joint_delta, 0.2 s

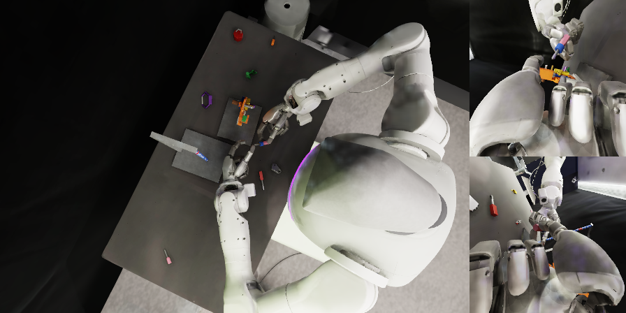R joints 35 -69 21 113 -20 7 -9, 304 -77 139, -18 98 -1, -40 -6 91, 11, tips -47 -78 195, -46 -94 195, -29 -70 100, -9 -76 95, 8 -85 85. L joints 55 -50 5 101 -20 3 -10, 354 -29 147, -31 -95 1, 53 -18 -83, 58, tips -53 63 197, -51 132 197, -23 78 97, -4 79 90, 17 85 83. Camera 347 107 1089, 4 -9 -100, -90 -44 0

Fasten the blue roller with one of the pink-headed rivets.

R500500500500500500500489t500500500i500500500 L508500509533555409423503t500501500i500499500m500500500
